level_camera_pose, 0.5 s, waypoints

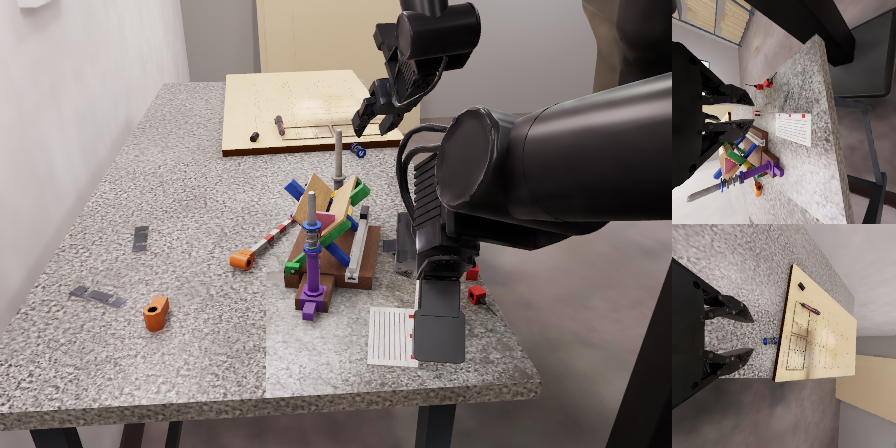R 75 400 1149, -26 74 62, 94 4 35, 50. L 113 397 600, 7 71 71, -100 0 9, 25. Camera 499, 0 48 88, 100 0 0
R519600537474574562594504535050 L528599400507571571400500509025

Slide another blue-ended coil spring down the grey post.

R518612550474571566593500537051 L528599400507571571400500509026
